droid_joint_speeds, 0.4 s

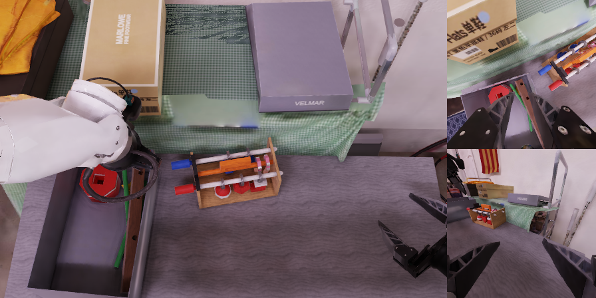R joints -86 12 22 -107 70 -47 14, 321 -323 -3, 75 58 -31, 61 -79 0, 88. L joints -54 -57 68 -118 -148 30 23, 403 173 62, 26 -6 -96, -39 -92 -5, 33. Camera 24 3 876, 44 0 -90, 1 -100 0

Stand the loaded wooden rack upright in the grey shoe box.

[0.00, 0.00, 0.00, 0.00, 0.00, 0.00, 0.00, 0.00, 0.30, -0.35, -0.33, 0.33, 0.41, 0.36, -0.41, 0.63]
